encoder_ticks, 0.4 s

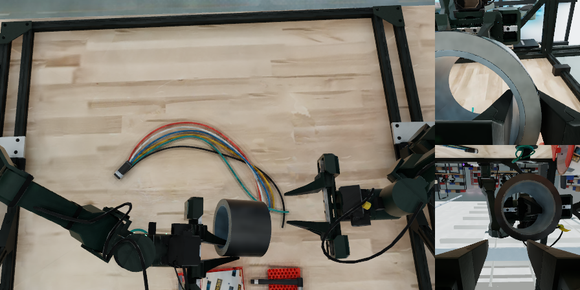R joints 42 87 10 76 41 1, -123 -148 168, 0 100 -1, -100 0 -1, 47. L joints -29 114 57 45 -26 -3, -196 -36 151, -5 -98 -20, -100 6 -4, 17. Camera -234 -5 953, 29 -1 -96, -4 -100 0
2526,3038,2158,2914,2519,2057,47,1714,3343,2692,2560,1748,2015,17

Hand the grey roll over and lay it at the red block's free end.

2526,3038,2158,2914,2519,2057,46,1707,3398,2706,2684,1726,2043,0
